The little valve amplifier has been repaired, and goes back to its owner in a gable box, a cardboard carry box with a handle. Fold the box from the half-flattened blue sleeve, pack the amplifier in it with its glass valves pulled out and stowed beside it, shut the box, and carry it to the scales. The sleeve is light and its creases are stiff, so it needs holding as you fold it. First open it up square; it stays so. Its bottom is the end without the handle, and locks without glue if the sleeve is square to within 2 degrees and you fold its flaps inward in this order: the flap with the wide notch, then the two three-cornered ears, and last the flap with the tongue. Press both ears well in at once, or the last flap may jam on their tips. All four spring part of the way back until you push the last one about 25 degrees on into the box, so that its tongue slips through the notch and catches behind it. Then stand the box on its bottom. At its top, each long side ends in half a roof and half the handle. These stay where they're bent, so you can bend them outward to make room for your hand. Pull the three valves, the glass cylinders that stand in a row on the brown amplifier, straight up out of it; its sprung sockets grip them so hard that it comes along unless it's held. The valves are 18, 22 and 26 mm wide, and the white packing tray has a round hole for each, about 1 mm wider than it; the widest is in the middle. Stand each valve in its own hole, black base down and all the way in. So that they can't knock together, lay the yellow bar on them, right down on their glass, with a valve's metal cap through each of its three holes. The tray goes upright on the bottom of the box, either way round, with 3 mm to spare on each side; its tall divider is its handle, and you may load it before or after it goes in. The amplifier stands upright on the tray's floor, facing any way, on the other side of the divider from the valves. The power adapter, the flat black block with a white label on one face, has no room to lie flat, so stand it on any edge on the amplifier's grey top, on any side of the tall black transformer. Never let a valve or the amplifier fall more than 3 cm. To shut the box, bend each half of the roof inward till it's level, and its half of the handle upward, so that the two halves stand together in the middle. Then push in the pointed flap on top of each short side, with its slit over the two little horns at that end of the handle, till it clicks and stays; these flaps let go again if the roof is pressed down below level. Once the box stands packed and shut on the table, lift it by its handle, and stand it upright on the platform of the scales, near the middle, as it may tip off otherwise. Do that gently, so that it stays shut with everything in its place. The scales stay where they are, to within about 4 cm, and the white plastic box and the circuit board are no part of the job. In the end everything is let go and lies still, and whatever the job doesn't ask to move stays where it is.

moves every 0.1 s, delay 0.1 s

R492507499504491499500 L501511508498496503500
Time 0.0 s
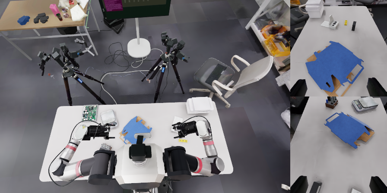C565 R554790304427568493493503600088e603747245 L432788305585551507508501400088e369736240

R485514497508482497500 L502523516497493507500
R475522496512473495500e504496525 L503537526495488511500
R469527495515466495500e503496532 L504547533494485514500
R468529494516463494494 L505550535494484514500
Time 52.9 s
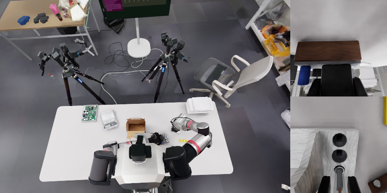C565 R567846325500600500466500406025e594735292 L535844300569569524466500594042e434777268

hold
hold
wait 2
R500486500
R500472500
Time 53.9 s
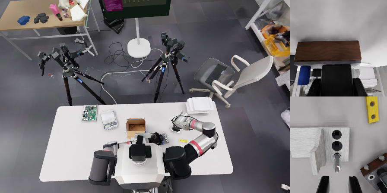C565 R567831323500600500460500408025e599725290 L535844300569569524466500594042e434777268

R476491477500532500505
R473494472500539500505
R469499467500538500507e502516490
R479500478500521500500e501515492
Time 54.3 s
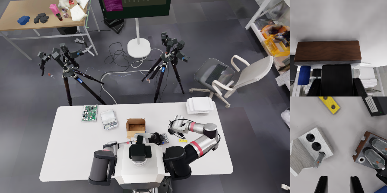C565 R557827314501600500421501439030e601724288 L535844300569569524466500594042e434777268

R476502475500522501500
R476506476501520500500
R473511473499509501500
R488507486
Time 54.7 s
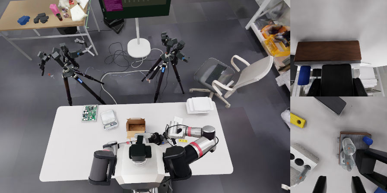C565 R548829303500600500406500465033e600732285 L535844300569569524466500594042e434777268

R496502495
hold
hold
R501507501
R501514502
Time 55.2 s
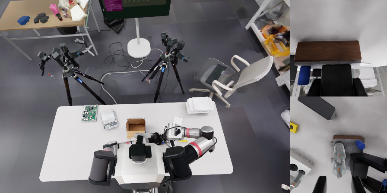C565 R546831301500600500406500466033e599735285 L535844300569569524466500594042e434777268

R500518501
R500518500
R500517499
R500516500
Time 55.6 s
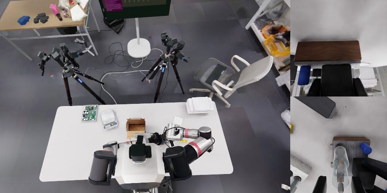C565 R546838301500600500406500466033e597739285 L535844300569569524466500594042e434777268

R500509500500500500467
R500502500500500500467
R500500500500500500475
R500500500500500500475
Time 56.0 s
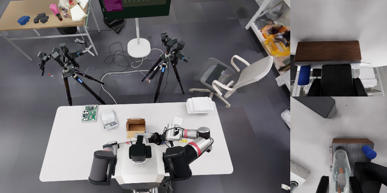C565 R546841301500600500406500466026e596741285 L535844300569569524466500594042e434777268

R500500500500500500475
R500494500
R500487500
R501481501
R503478503
R509465510501497500490
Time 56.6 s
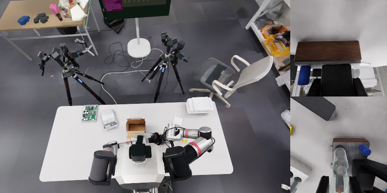C565 R546836300500600499406500466026e598737285 L535844300569569524466500594042e434777268

R515453514501495500490
R525457522502484500490
R532467527501473500490
R538482531501467500490
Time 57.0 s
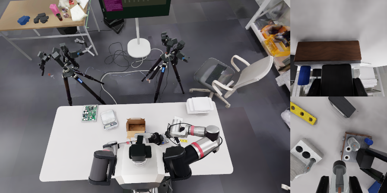C565 R554820306500600499414500449026e603723284 L535844300569569524466500594042e434777268

R537492531501466500490e505485492
R525497519501479500490e503495494
R523500517501481500490
R528502521500472500490
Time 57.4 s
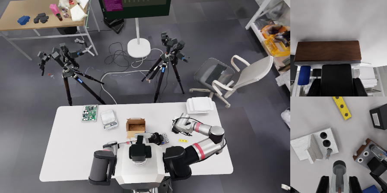C565 R566817317500600500443500418026e605716282 L535844300569569524466500594042e434777268

R524514519501479499490
R514525512501489500490
R504537502499495500490
R502542500
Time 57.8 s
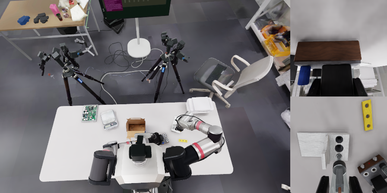C565 R574824323500600501466501406026e604720283 L535844300569569524466500594042e434777268

R499538499
R501532499
R500517500
R500505499
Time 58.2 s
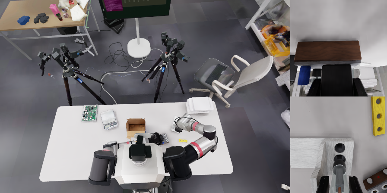C565 R574838323500600500466500406026e601730286 L535844300569569524466500594042e434777268

hold
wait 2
R501503501501500500507
R501506502
R500509500
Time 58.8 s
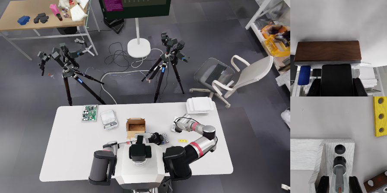C565 R574840323501600501466501406026e600731286 L535844300569569524466500594042e434777268

R500510500
R500510499
R500509499
R500506499
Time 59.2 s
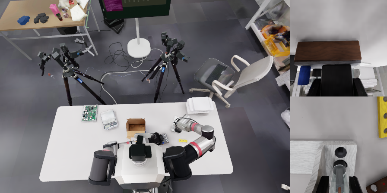C565 R574843323500600501466501406026e599734286 L535844300569569524466500594042e434777268

R501503500
hold
hold
R501504500
R501509500
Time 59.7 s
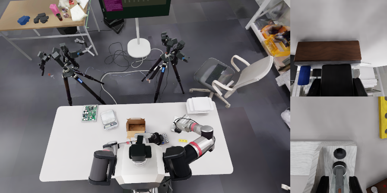C565 R574845323500600501466501406026e599735286 L535844300569569524466500594042e434777268

R500506499499500500514
R500502499499500500507
hold
hold
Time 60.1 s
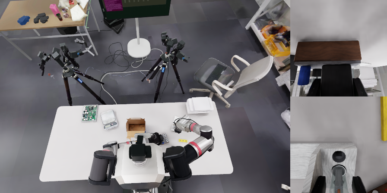C565 R574847323501600500466500406034e598736287 L535844300569569524466500594042e434777268

hold
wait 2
R499488501
R499476500
R500464502
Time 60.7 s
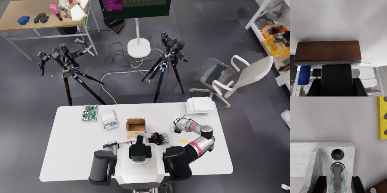C565 R574844323501600499466500406033e599734286 L535844300569569524466500594042e434777268

R500459501
R495467496501507501500
R490477490501513501500
R480487480500523500500
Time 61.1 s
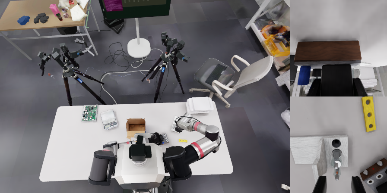C565 R572830321500600500459500409033e603724284 L535844300569569524466500594042e434777268

R475494472500532500500
R470497467500534500500
R470497466500536500500
R464501463500531501500e500522489
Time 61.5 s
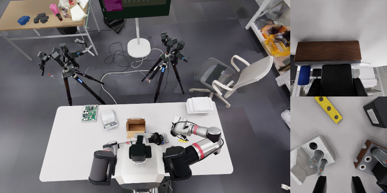C565 R563827310501600500421501438033e604725281 L535844300569569524466500594042e434777268

R463506460500526501500e497531488
R469509468499515501500
R478510477499505501500
R490506488
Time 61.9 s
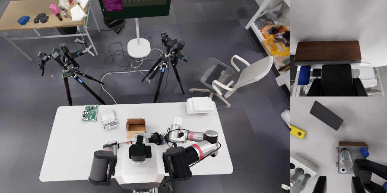C565 R550830296500600500406500466033e603734278 L535844300569569524466500594042e434777268

R497502494
hold
hold
R500507499
R500514499
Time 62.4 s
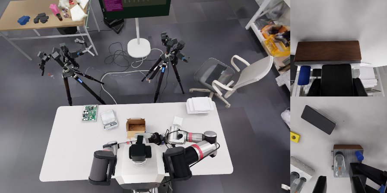C565 R548831294500600500406500466033e603737278 L535844300569569524466500594042e434777268

R500518499
R500518499
R500517499
R500516499
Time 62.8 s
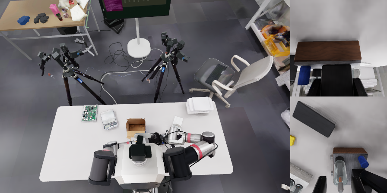C565 R548838294500600500406500467033e601741277 L535844300569569524466500594042e434777268

R500509499500500500467
R500503498500500500467
R500500499500500500479
R500500499500500500479
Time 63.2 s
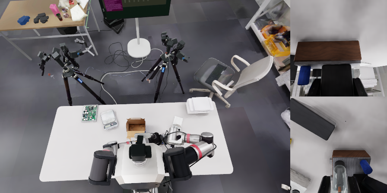C565 R548841294500600500406500466022e600742277 L535844300569569524466500594042e434777268

R500500499500500500479
R500494499
R500488499
R502481501
R503478503
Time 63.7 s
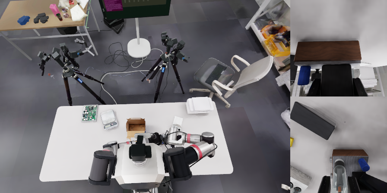C565 R549838293500600500406500466022e601740277 L535844300569569524466500594042e434777268

R510465512501498500490
R517453516501495500490
R529458526501484500490
R537468532501473500490
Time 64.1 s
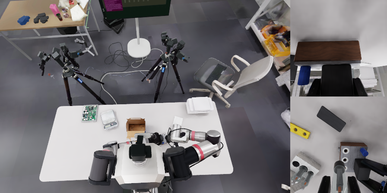C565 R554823297500600499409499459022e605727277 L535844300569569524466500594042e434777268

R544482538502467499490
R543493537501466500490
R529498524501479500490
R529499524501479500490
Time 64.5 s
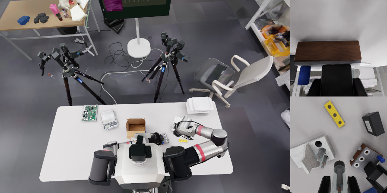C565 R569817310500600500436500423022e607715277 L535844300569569524466500594042e434777268

R534501528500470500490
R529513524501478499490e499513502
R515525514501489500490e498524503
R505537503500496500490
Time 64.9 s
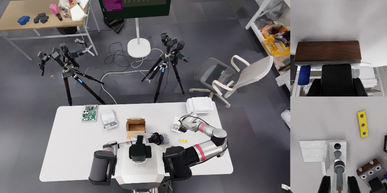C565 R580821320500600500465500406022e607717278 L535844300569569524466500594042e434777268

R502542503
R499539499
R500532499
R500517500
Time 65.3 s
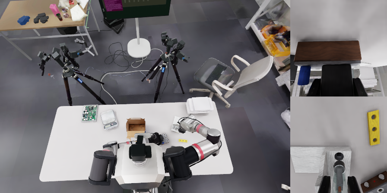C565 R581836321500600500466500406022e604728280 L535844300569569524466500594042e434777268

R500505500
hold
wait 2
R500503501500500500507
R500507502
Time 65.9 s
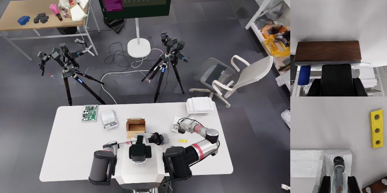C565 R581839321501600500466500406022e603731280 L535844300569569524466500594042e434777268

R500509501
R500509500
R500510500
R500511499
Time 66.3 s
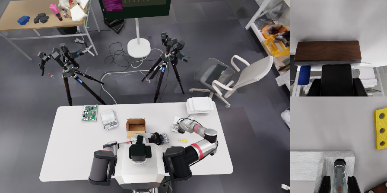C565 R581843321500600500466500406022e602734281 L535844300569569524466500594042e434777268

R501507499
R501502499
hold
hold
